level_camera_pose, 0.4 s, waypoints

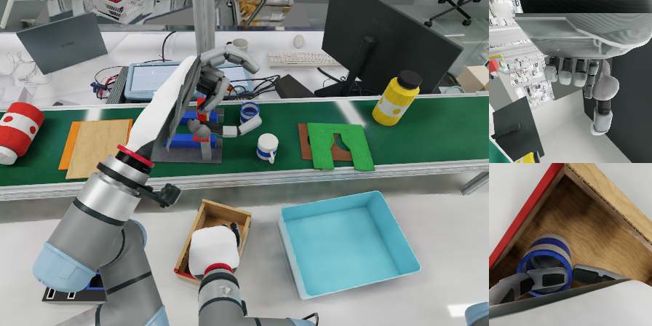R -41 767 217, 1 100 2, -39 -2 92, 3, tips -25 110 199, -22 129 203, -33 93 138, -54 91 136, -77 93 132. L 22 304 334, 100 0 7, -6 -50 86, 67, tips 5 85 205, 6 173 204, 21 107 130, 41 110 127, 63 116 119. Camera 825, 4 83 56, 100 -5 0
R490692304501600502461498592003t500500500i500500500m500500500r500500500l500500500 L505576333600500507494450586067t500500500i500500500m500500500r500500500l500500500

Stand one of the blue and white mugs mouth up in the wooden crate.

R490694304501600502461498592000 L505576333600500507494450586075t500501500i500499500
